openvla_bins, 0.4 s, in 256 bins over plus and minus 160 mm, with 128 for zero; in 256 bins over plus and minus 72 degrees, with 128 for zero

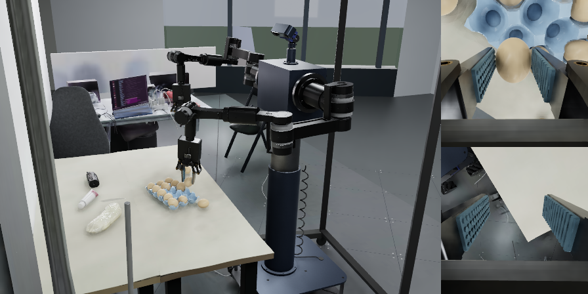R -211 -145 2328, 0 94 35, -99 -6 16, 56. L -141 142 1845, -7 85 52, -96 -20 20, 38. Camera 867, 0 -94 -34

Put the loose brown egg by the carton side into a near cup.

128 128 128 128 128 128 176 115 131 120 136 118 118 102
